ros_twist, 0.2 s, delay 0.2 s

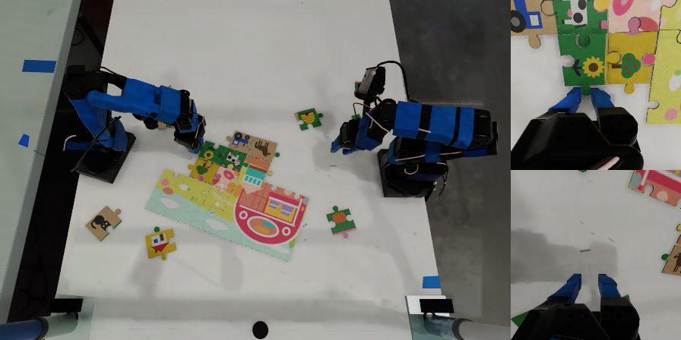R 28 -175 58, 5 20 -98, -3 98 20, 18. L 22 130 14, 0 -1 -100, -95 30 0, 10. Camera -262 -18 636, 37 2 -93, 8 -100 1

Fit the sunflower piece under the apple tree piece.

right_twist: {linear: {x: 0.000, y: 0.000, z: 0.000}, angular: {x: 0.00, y: 0.00, z: 0.00}}
right_gripper: {position: 0.017}
left_twist: {linear: {x: -0.001, y: 0.008, z: -0.004}, angular: {x: 0.02, y: 0.00, z: 0.00}}
left_gripper: {position: 0.023}
